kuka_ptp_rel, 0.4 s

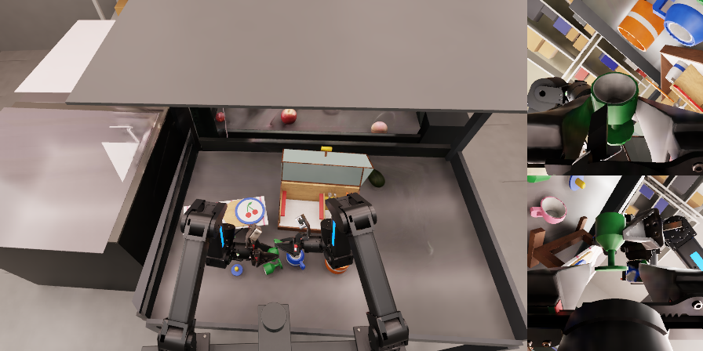R joints 12 155 50 75 -64 26, 329 -18 206, 17 96 -24, -54 29 79, 63. L joints -13 158 57 55 72 6, 308 6 176, 0 -98 -21, 77 13 -63, 40. Camera -84 30 1219, 57 0 -82, -3 -100 -2

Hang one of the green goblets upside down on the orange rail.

R: PTP_REL {A1 -0.08, A2 -0.25, A3 0.07, A4 -0.95, A5 -0.27, A6 -0.77}
R: GRIP(28.2)
L: PTP_REL {A1 -0.01, A2 -0.05, A3 0.00, A4 -0.11, A5 -0.01, A6 0.11}
L: GRIP(27.2)
